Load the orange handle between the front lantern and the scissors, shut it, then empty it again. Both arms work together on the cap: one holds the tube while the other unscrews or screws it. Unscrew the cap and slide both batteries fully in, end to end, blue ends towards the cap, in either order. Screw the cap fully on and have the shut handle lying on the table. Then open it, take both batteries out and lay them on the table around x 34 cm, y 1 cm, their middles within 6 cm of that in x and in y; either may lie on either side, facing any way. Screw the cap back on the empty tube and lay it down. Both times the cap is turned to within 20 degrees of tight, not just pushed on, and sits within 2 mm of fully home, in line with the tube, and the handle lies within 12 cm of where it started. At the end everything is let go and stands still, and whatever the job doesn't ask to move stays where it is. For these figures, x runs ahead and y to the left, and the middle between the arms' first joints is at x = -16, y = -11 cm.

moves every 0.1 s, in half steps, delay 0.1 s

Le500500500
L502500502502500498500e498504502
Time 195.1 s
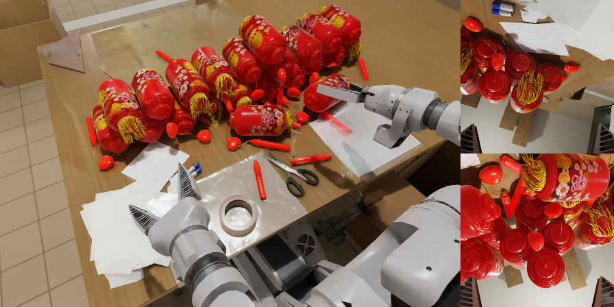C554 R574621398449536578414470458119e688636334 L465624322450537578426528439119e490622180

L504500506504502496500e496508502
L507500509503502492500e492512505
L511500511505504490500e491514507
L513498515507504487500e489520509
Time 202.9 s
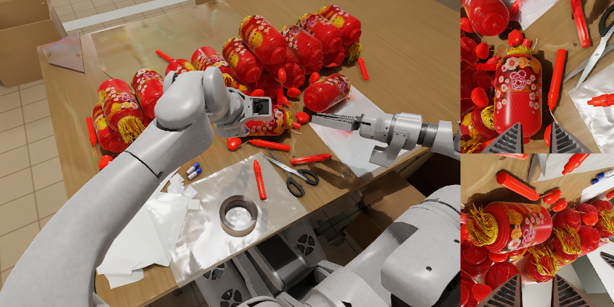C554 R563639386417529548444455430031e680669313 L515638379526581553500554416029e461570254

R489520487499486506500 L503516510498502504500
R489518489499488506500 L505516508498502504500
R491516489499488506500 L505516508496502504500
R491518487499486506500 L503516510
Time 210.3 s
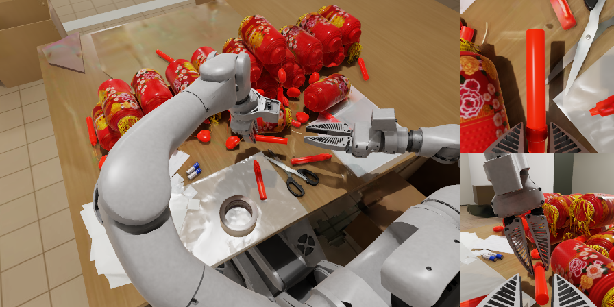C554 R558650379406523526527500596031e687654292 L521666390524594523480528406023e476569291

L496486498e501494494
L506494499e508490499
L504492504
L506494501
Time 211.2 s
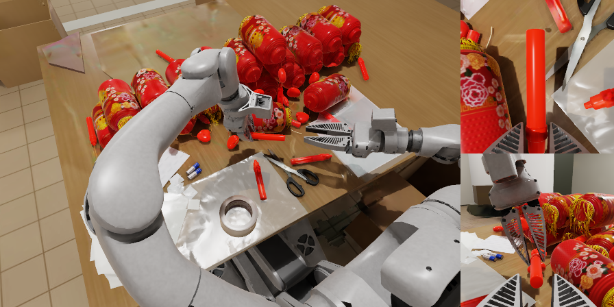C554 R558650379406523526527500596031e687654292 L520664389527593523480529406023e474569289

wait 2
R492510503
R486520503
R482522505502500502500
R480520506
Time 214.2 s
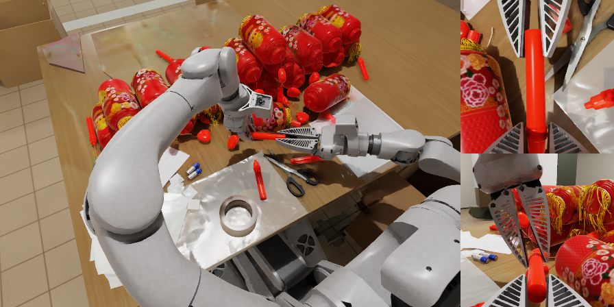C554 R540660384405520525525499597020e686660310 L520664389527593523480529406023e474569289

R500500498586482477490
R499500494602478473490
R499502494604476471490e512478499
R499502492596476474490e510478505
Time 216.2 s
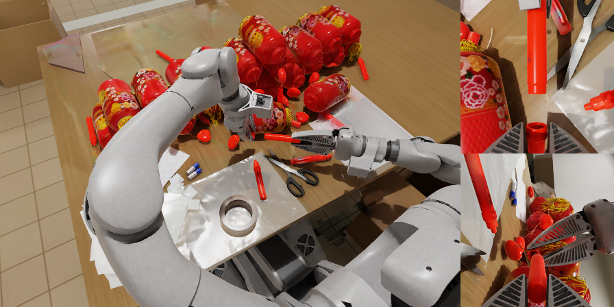C554 R551657381404512527490401509020e686657296 L521664389527593523480529406023e474569289

R517502493501500508490
R516502495501502506490
R515502493502502506490e486514473
R512502495e488514481
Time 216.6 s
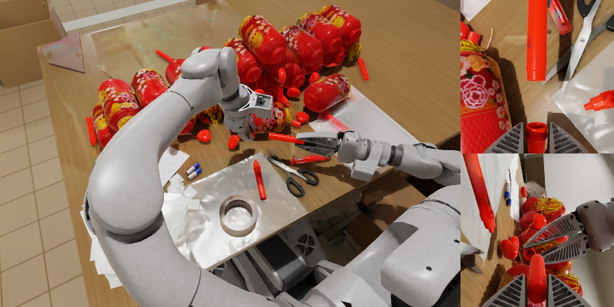C554 R554658380404506528496400508020e685658290 L521664389527593523480529406023e474569289

R520482494
R531466489
R521480490
R505500494
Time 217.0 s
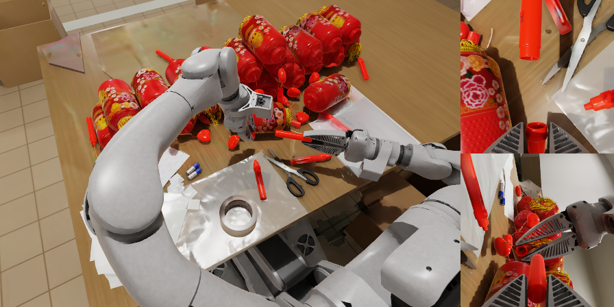C554 R558653379404505529497400507020e684658287 L521664389527593523480529406023e474569289

R500502496
R500502496
R502502496
R500500496
hold
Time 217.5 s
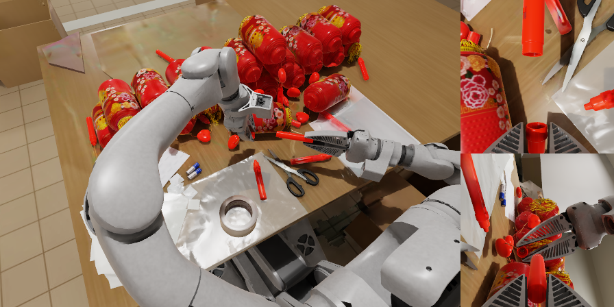C554 R558653379404505528496400507020e684657287 L521664389527593523480529406023e474569289

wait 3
L506510503500500504490
L513520507501498508490
L516526505501498512490
L516528503501498512490
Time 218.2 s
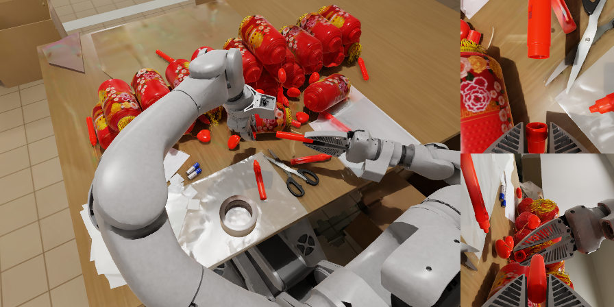C554 R558653378404506528496400507020e684657287 L522666391524594524480529407023e476568290

L516528503501498512490
L508518499501498508490e523484506
L506520499501498506490e523486506
L508524503503498508490
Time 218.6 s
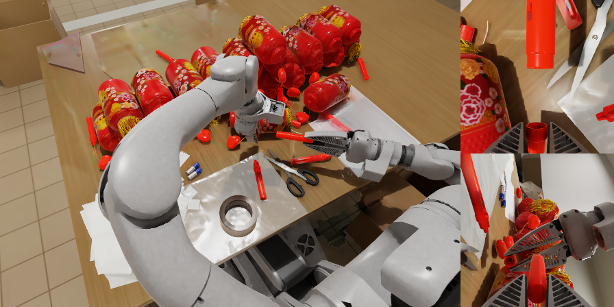C554 R558653378404506528496400507020e684657287 L524670392517595526479530407023e481566293

L510532501501498510490
L508532501501498512490
L506532503501498512490
L502522500501498506490
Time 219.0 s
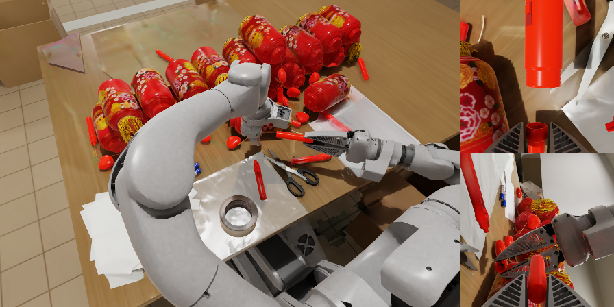C554 R558653379404506528496400507020e684657287 L526675394511595528479530407023e485565295

L500520498
L500524500
L500522500
L498516498
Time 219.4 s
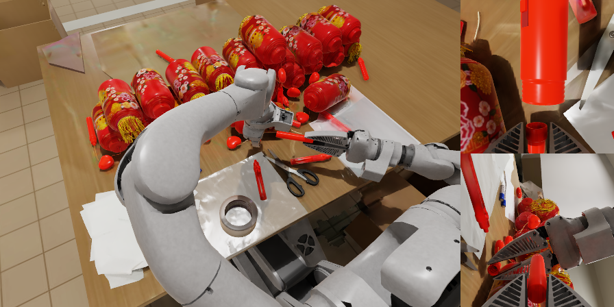C554 R558653379404506528496400507020e684657287 L527678394510595529479530407023e486565297

L496510498
L496508498
L496506498498500502514
L496506498498500502507
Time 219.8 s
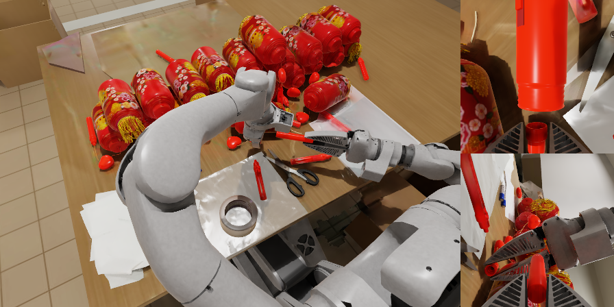C554 R558653379404506528496400507020e684657287 L527679394509595529478530407023e486566297

L496506498498498500506
L498504498
hold
hold
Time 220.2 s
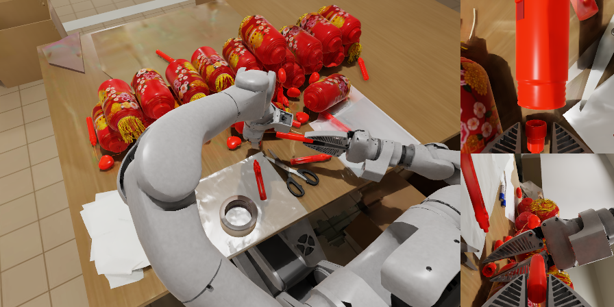C554 R558653379404506528496400507020e684657287 L527680394509595528479530407029e486566297

L500492496
L499482492
L497454488
L496432482
L489442485506516505491
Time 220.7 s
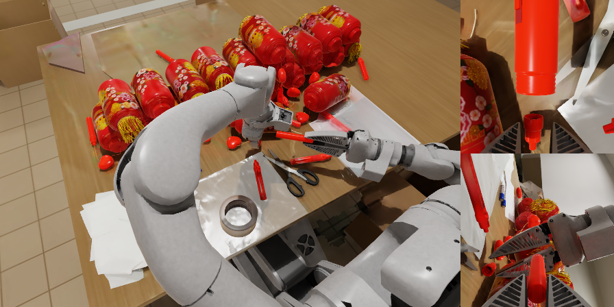C554 R558653379404506528496400507020e684657287 L525675392508596527480529406029e486564295

L481464488509532509491
L477482488509534509500
L477488488509530509500
L483492489507524507500
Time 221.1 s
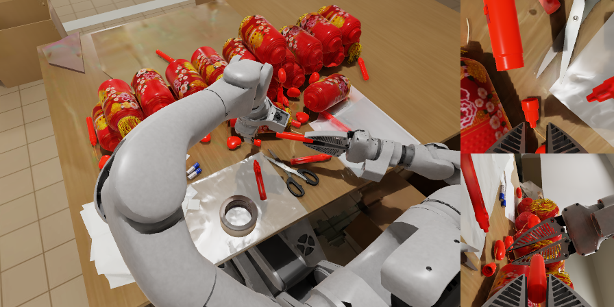C554 R558653379404506528496400507020e684657287 L521669390508595531461531413020e483561289

L483490491505524508500
L479492490507528509500
L481494490505524508500
L483494489505524508500
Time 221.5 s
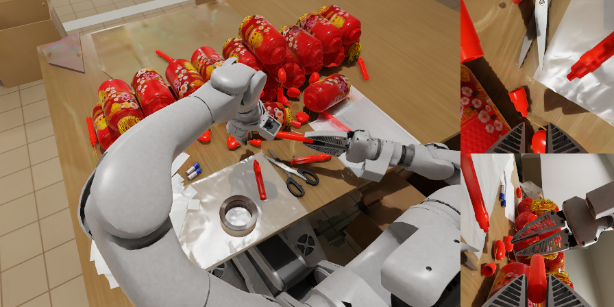C554 R558653379404506528496400507020e684657287 L517668388507594533445532423020e479562284

L477492490507526509500
L481494490505522508500
L483494489505524508500
L479496490505528510500
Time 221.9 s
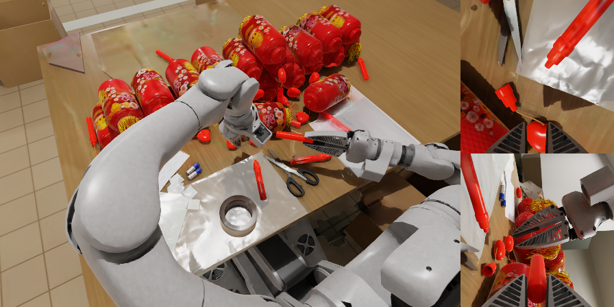C554 R558653379404506528496400507020e684657287 L512667386507593535431530434020e476562281

L481494492503522508500
L481494492503522508500
L477496490505528510500
L481498490503524508500
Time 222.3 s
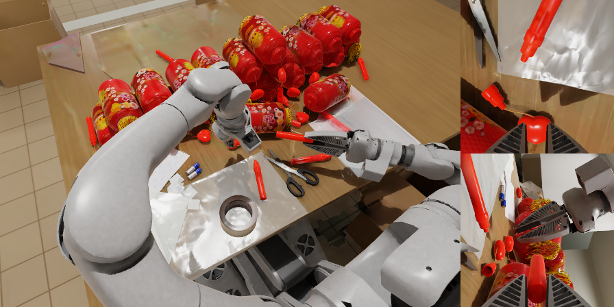C554 R558653379404506528496400507020e684657287 L507666384506593537419526448020e474563279

L479498490501522508500
L477498490503526508500
L481498490502524506500
L483496489501524508500
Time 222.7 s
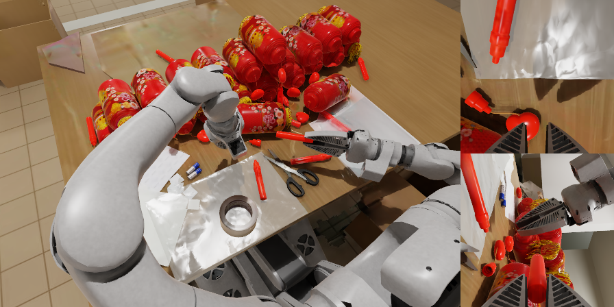C554 R558653379404506528496400507020e684657287 L502666382507593537410521463020e471564277

L479496490501528510500
L483498491501524508500
L483498489501522506500
L479498488501526508500
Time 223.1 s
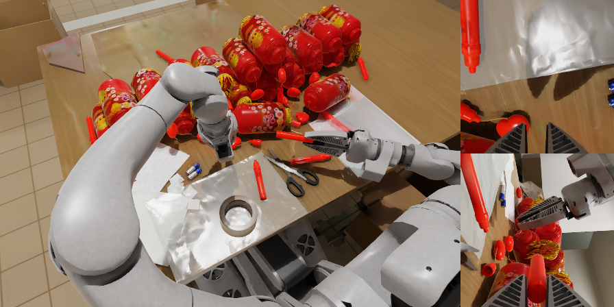C554 R558653379404506528496400507020e684657287 L498666381507593536404515478020e470566277

L481498490499524506500
L481500488499524506500
L477500488499528508500
L481502488497524506500
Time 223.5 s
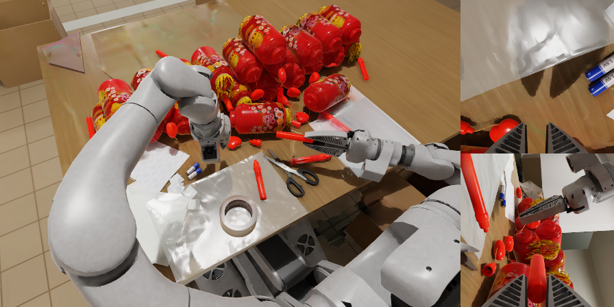C554 R558653379404506528496400507020e684657287 L493666379508593535401510496020e468568277

L481504486497524506500
L479504486497528508500
L481506484497522506500
L481508484494522504500e494510504
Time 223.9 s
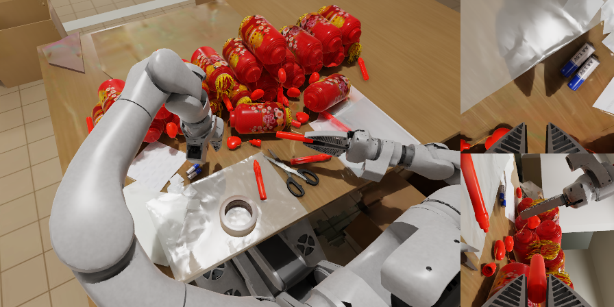C554 R558653379404506528496400507020e684657287 L489666378508594533401504514020e466571279

L479506484494526504500e508488499
L481502486497524506500
L485496487497522506500
L487498487496522504500e509486493
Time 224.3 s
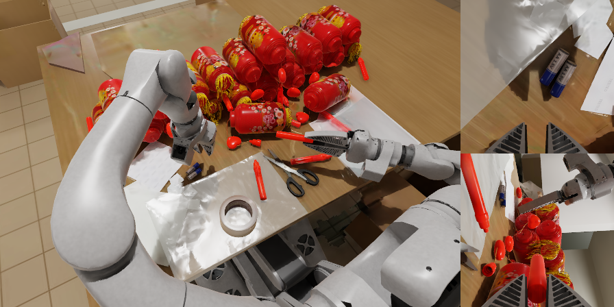C554 R558653379404506528496400507020e684657287 L484667376509595529404501529020e466571279

L487498487496520504500
L491498493498518504500
L492500495498516502500
L494502495498514502500e519474492
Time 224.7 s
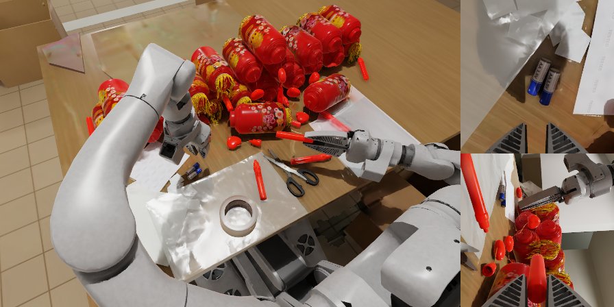C554 R558653379404506528496400507020e684657287 L480667374510596525409498542020e468569278

L492502495498514502500e528466494
L496484504502514504500
L496490502502512504500
L496498498500510502500
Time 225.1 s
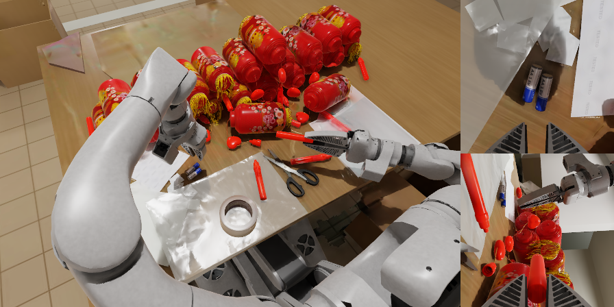C554 R558653379404506528496400507020e684657287 L479668373510597523413498550020e471565277

L494498497500510500500e522476498
L494500499500508502500e526474500
L501488508502510502500
L502496502500510500500
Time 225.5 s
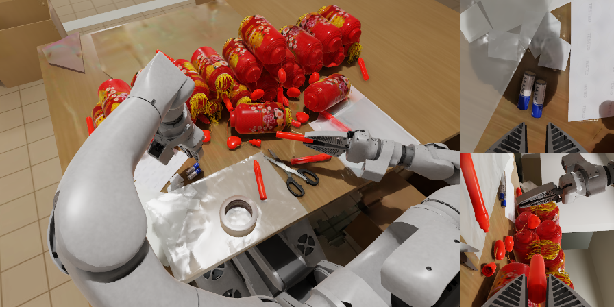C554 R558653379404506528496400507020e684657287 L477669372511597521417497556020e473563277

L494500501498508502500
L496500498498508502500
L496500500500508502500
L496502500500508502500
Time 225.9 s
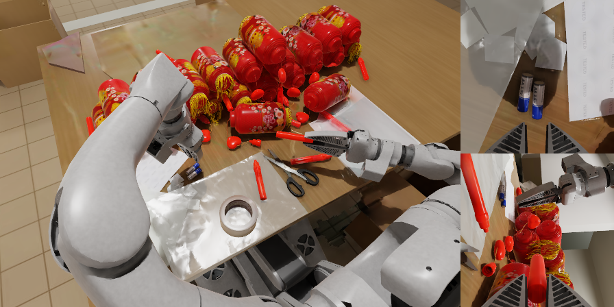C554 R558653379404506528496400507020e684657287 L476669372511597520420497560020e474562278

L496502498498510502500e512490503
L496502496498510500500e514490503
L496496504502508502500
L498496504
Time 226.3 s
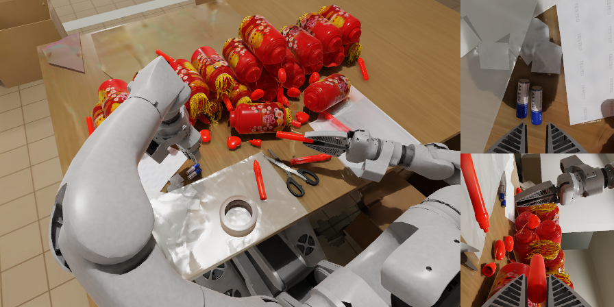C554 R558653379404506528496400507020e684657287 L475671371512598518424497565020e475561279

hold
hold
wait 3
L504508506498500498500
L509518511
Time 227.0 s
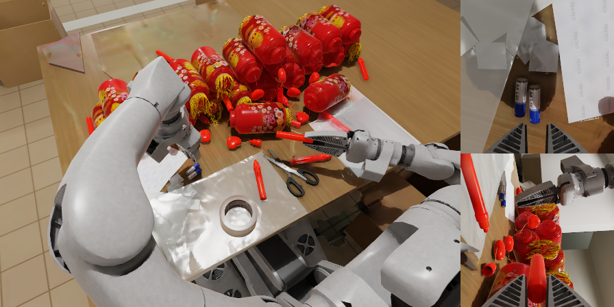C554 R558653379404506528496400507020e684657287 L475670372512598519424497565020e475561279

L513524515496498496500
L515524515
L517524513498500496500
L513528507
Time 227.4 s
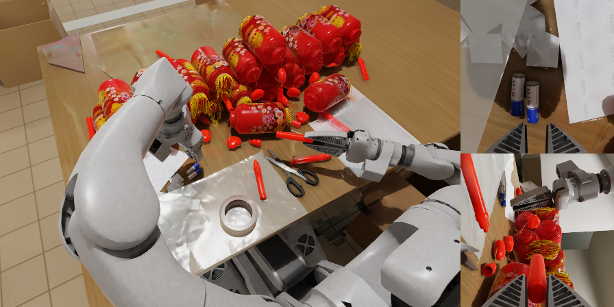C554 R558653379404506528496400507020e684657287 L476675374513598517424499565020e476563283

L508530503e505506516
L506522499e507500511
L504512500
L506510499
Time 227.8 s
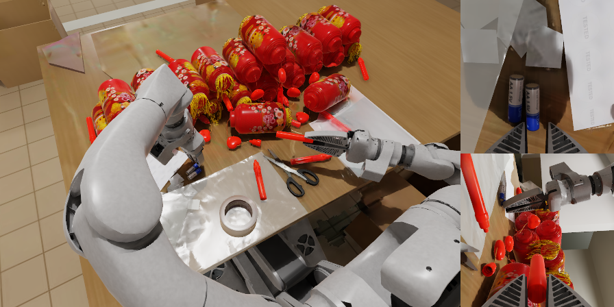C554 R558653379404506528496400507020e684657287 L477679375513598517424499565020e476564285

L506510498
L506508498
L504506498
L504504498
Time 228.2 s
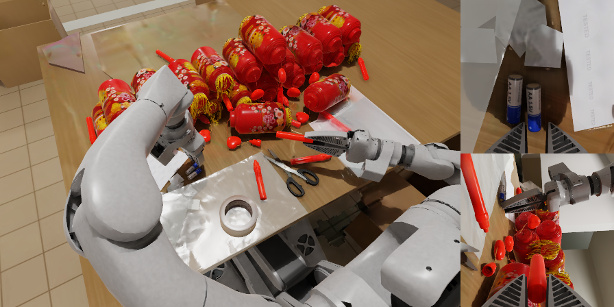C554 R558653379404506528496400507020e684657287 L477680375513598517424499565020e476565285

L504504498498498498480
L504504498498498498480
L502502498498500498488
L502502498498500498489
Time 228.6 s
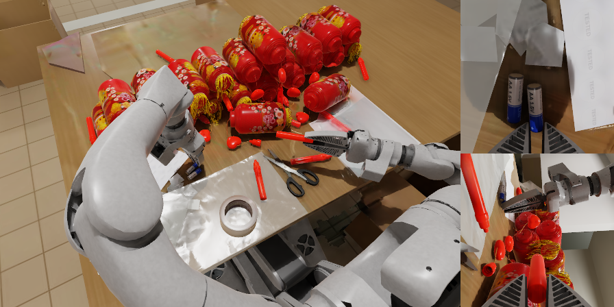C554 R558653379404506528496400507020e684657287 L478680375514598517424500565012e476565286

L500502500500500500489
L500466500
L500430498
L506442505502484502490
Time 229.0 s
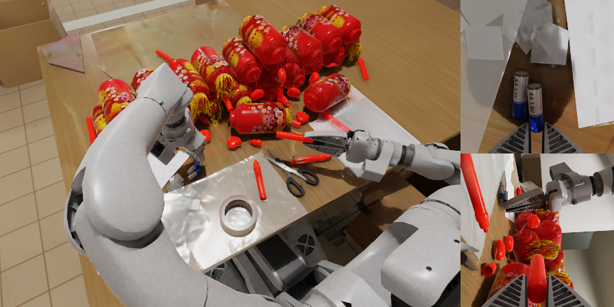C554 R558653379404506528496400507020e684657287 L479677374515598516424501565012e477564285

L517474513504470502490
L516492503502478500490e514488499
L516496501502478500490e516488499
L521492508504470500490
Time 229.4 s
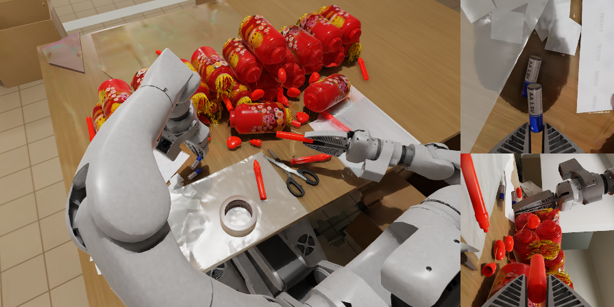C554 R558653379404506528496400507020e684657287 L481672376512597521415500552012e480561284

L518494502502478500490
L516494503502478500490
L525492508504470498490e528480502
L516492505502478498490e532478503
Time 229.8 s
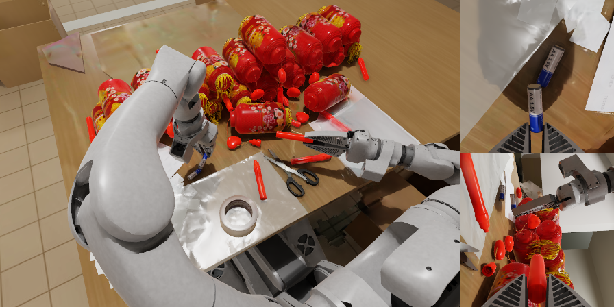C554 R558653379404506528496400507020e684657287 L486672377510596525406500535012e482559284

L513486513504480500490
L523486514506472498490
L517488513504478500490
L517490511504478500490
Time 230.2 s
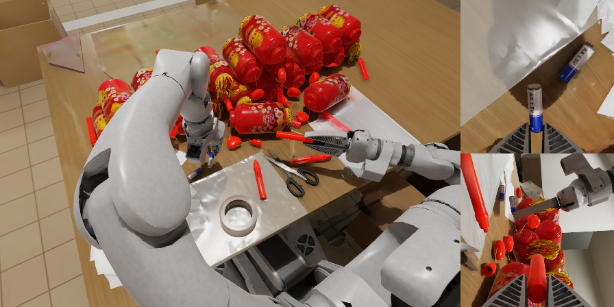C554 R558653379404506528496400507020e684657287 L490670378507596528401502517012e487555284

L523492512504472498490
L517490511504480498490
L517490511504480498490
L523492510504472496490
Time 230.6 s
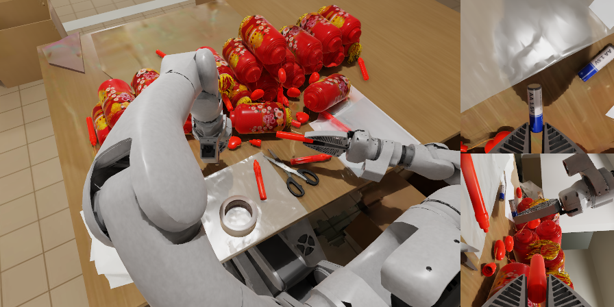C554 R558653379404506528496400507020e684657287 L494670380504595531400505498012e493552284

L519492510504480498490
L517490511504480498490
L523490510504472496490
L519492508502478498490
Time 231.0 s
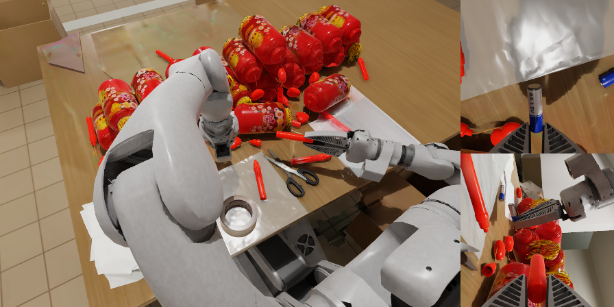C554 R558653379404506528496400507020e684657287 L498669381502595533402508482012e498550283

L517492509502478498490
L523492510501472494490
L517492509502480496490
L515492507502480498490
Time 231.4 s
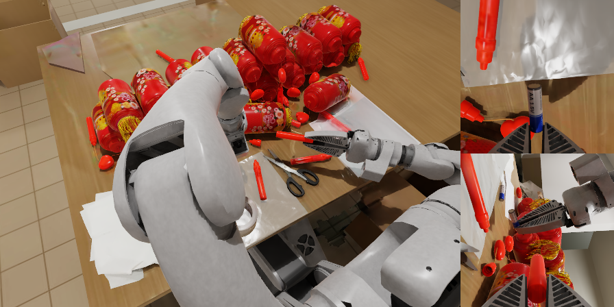C554 R558653379404506528496400507020e684657287 L502667382500594533407512465012e504548283

L521492508502472496490
L517492509502480496490
L515492509502478496490
L523490508499472494490
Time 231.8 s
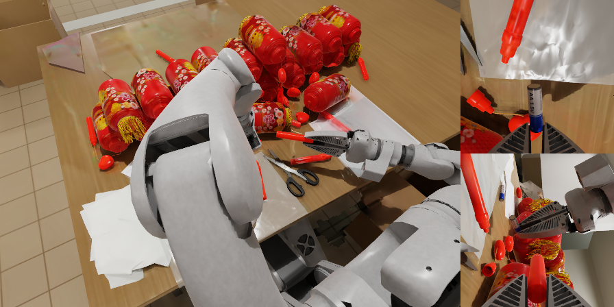C554 R558653379404506528496400507020e684657287 L507666384498594533416516448012e509547283

L517492507500480498490
L519490510502480498490
L525486510501472494490e514498499
L519490508500480496490e508498499
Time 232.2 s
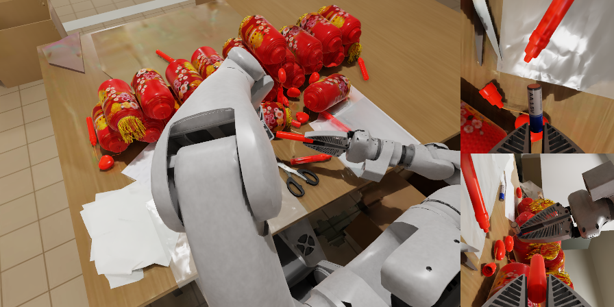C554 R558653379404506528496400507020e684657287 L510665384495595532426518436012e512546284

L517492507500480496490
L523490510499476494490
L521486510500478496490
L521482512500474496490
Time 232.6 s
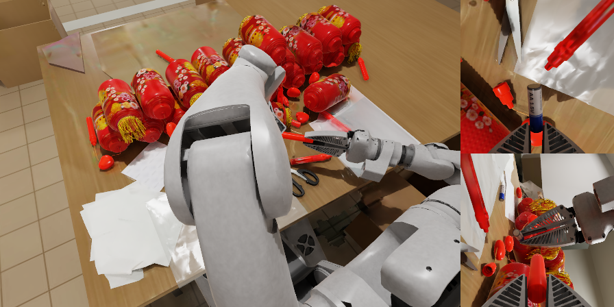C554 R558653379404506528496400507020e684657287 L514664385494595530438520424012e515546284

L525480512499468494490
L525478512499466494490
L525476512499466494490
L521470510500464496490
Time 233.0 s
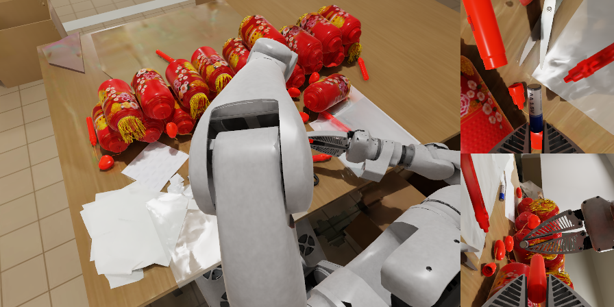C554 R558653379404506528496400507020e684657287 L519660386492596526458521412012e521547285

L517468509500464496490
L511478507500480498490
L504490506
L504496504
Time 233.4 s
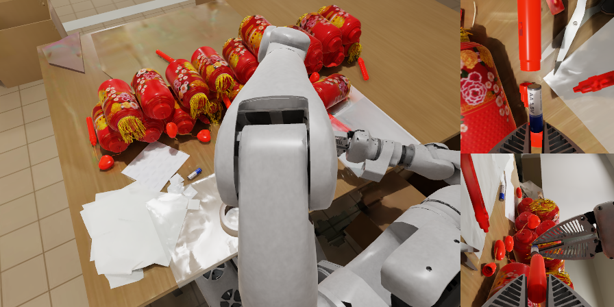C554 R558653379404506528496400507020e684657287 L521656387489597523476520405012e525547286

L504496504
L504496504
L504496504
L504498504
L502498504
hold
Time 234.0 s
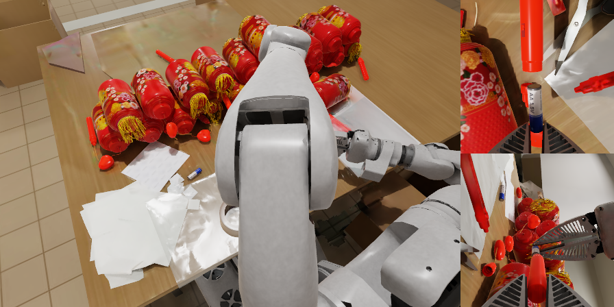C554 R558653379404506528496400507020e684657287 L521656387489597524476521405012e526547286

hold
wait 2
L504500500
L506498499502502500490
L506498499502504502490
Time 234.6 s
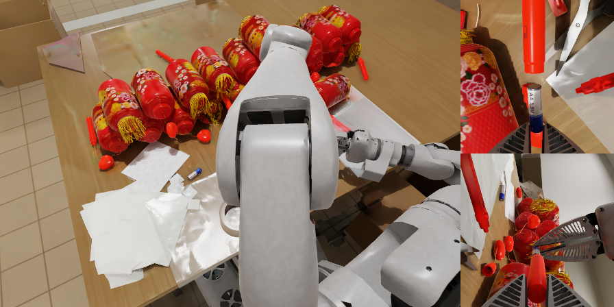C554 R558653379404506528496400507020e684657287 L522656387490597524476521405012e526547286

L506496498
L506496499500504502490
L504498500
L504498500
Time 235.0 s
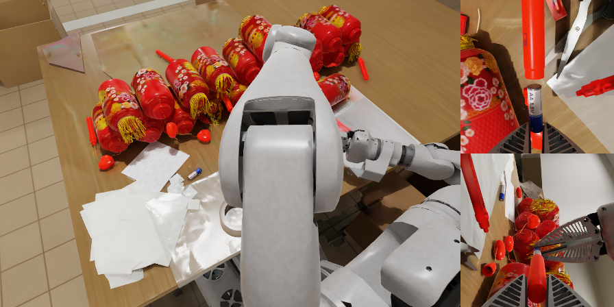C554 R558653379404506528496400507020e684657287 L523655387490596525474521406012e526547285

L506498499
L506498499
L506498498e492498497
L506500498e492498497
